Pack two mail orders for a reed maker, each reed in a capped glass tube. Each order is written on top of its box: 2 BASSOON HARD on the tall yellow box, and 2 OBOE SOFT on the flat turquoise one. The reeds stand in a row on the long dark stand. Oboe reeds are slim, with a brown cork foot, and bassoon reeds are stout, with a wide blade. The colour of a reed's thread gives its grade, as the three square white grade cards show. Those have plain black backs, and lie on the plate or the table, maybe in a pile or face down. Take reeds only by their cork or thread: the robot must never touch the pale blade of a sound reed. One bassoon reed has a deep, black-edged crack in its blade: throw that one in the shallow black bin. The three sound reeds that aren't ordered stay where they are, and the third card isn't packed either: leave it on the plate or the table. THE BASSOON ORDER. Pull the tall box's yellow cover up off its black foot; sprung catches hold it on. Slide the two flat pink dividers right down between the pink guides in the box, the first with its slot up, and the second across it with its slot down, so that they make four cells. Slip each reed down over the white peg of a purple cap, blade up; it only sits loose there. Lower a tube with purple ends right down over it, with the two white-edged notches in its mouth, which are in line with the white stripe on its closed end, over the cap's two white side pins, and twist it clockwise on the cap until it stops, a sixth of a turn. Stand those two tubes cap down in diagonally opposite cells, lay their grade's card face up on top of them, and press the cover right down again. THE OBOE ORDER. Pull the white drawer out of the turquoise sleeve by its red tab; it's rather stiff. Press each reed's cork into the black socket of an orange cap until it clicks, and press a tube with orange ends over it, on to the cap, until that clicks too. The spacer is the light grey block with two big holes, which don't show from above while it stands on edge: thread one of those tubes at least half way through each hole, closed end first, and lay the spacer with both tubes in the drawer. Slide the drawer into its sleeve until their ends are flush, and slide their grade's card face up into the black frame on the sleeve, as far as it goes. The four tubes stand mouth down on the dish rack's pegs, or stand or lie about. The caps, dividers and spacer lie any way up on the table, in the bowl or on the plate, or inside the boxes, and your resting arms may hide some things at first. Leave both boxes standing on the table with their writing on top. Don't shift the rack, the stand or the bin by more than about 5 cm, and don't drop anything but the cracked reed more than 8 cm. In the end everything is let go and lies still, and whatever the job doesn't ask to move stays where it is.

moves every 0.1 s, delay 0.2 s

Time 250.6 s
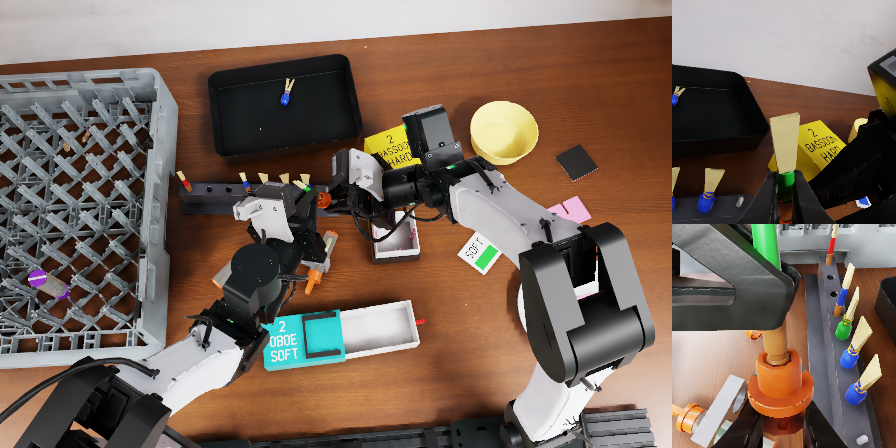C569 R492699337412547500499499600020 L486685338534516593589461474007

hold
L501502500
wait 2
L501502500
L501502500
L501502500
L501502500
L501503500
L502503500
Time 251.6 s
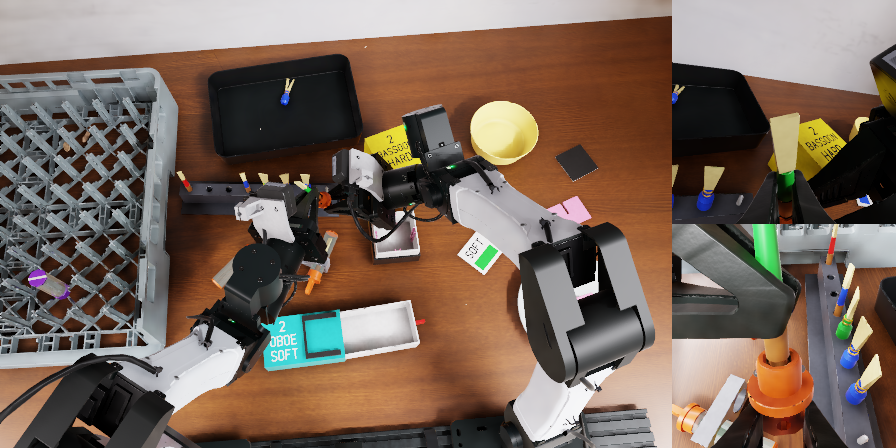C569 R492699337412547500499499600020 L487686338534516593589461474007

L501502500
hold
hold
hold
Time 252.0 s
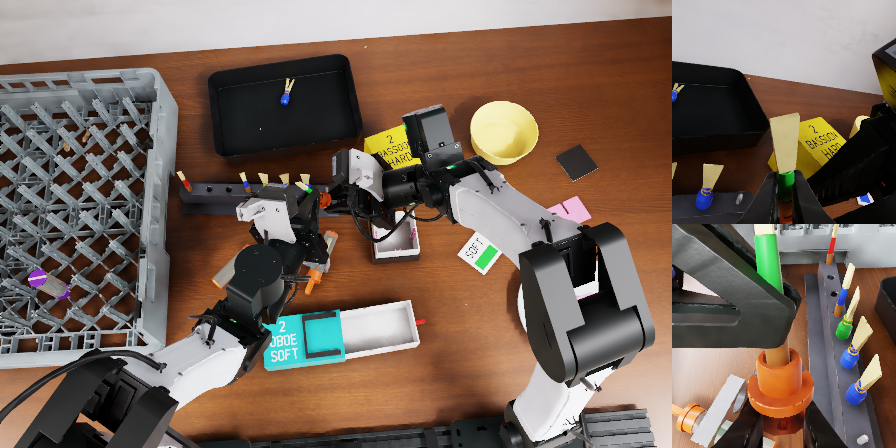C569 R492699337412547500499499600020 L487687338534516593589461474007

L502503500
L503506501
L502505500
L502506500
L503508500
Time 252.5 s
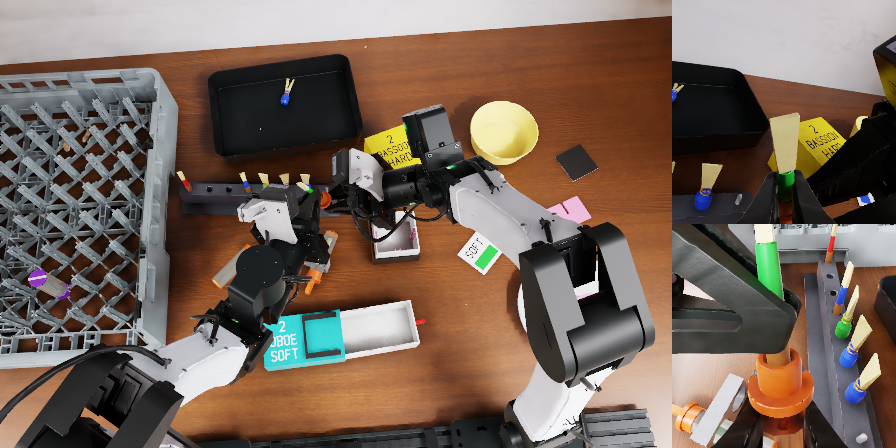C569 R492699337412548500500499600020 L487687338534515593589461474007

L503508500
R498499498 L503510500
R498498498 L504512500
R498498497 L504512499
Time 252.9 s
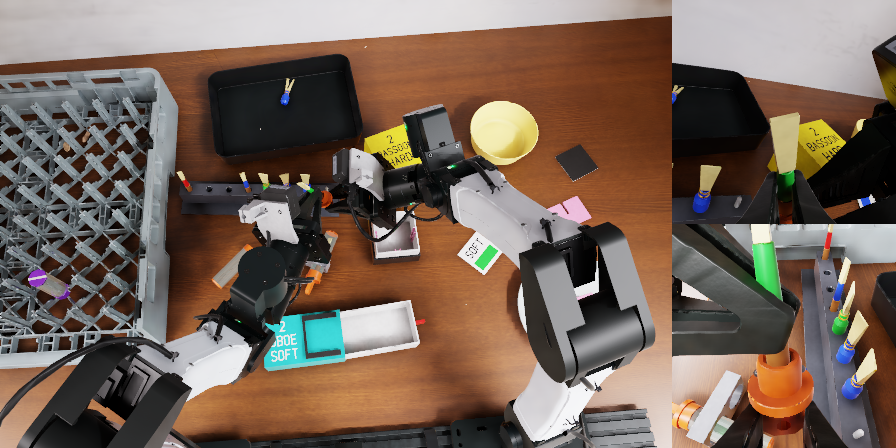C569 R492699338413549501500498600020 L488688338533514593589461475007

R497497497 L503511499
R496497496500497502500 L503511498497501502500
R496497496500497502500 L503511498497502502500
R497497496500498502500 L503511498497502502500
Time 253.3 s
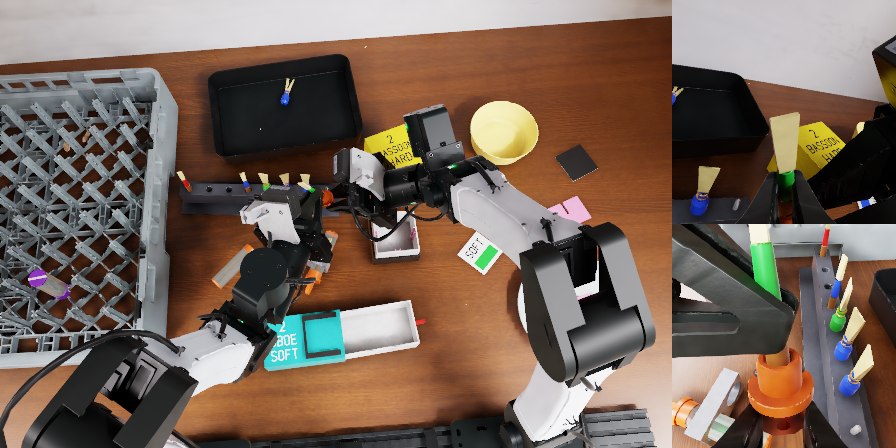C569 R492700338413549502501498600020 L488688339532513594588461475007

R497497497500498502500 L503510498497502502500
R497496497500498502500 L500500500500500500500
R497496497500498502500
R497496497
R497497497
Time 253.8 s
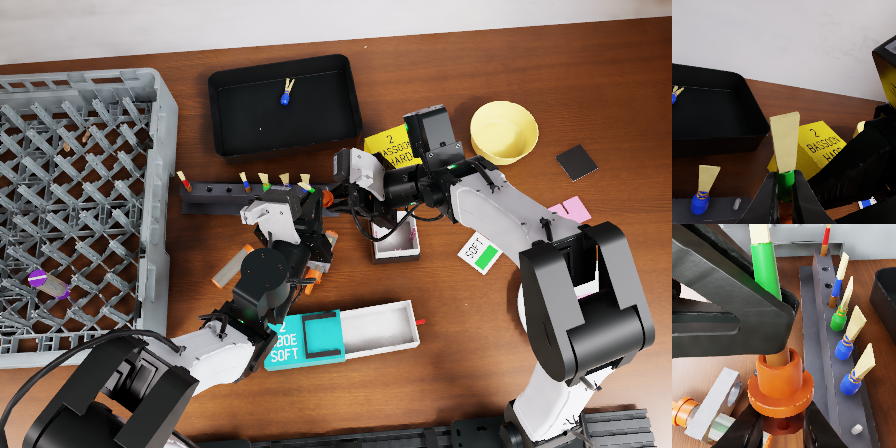C569 R492700338413549501501499600020 L488688339532513594588461475007

R497497497
R497497497 L500501500500500500532
R497497497 L500501500499500500532
R501501502 L500500500500500500516
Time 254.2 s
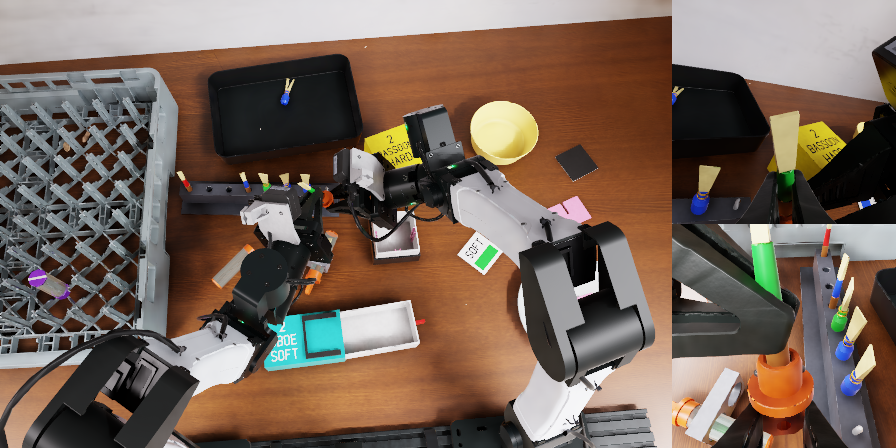C569 R491698337411546499498500600020 L488688338532513594588461475023

R506506509503504495500 L500496501
R506506510503504495500 L500496501
R506506510502504495500 L500496501
R506506509502504495500 L496497489
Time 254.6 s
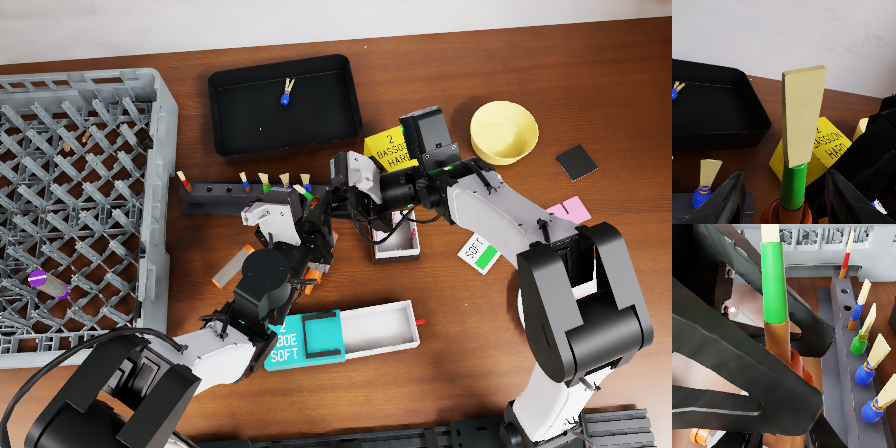C569 R490697335410544495495500600020 L488689338532514594589461475039

R505505508502504496500 L493497477500500500500
R503503506501503497500 L489494470
R502501504 L487487470
R501499503 L482494483501498506500
